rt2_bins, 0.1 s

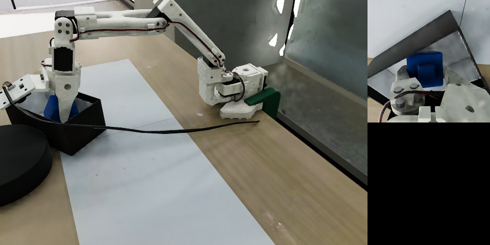R 292 -58 47, 23 -4 -97, 0 100 -4, 42. Camera 306 423 333, -37 -72 -58, -89 46 -1

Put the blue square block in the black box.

0 129 128 128 128 128 128 255
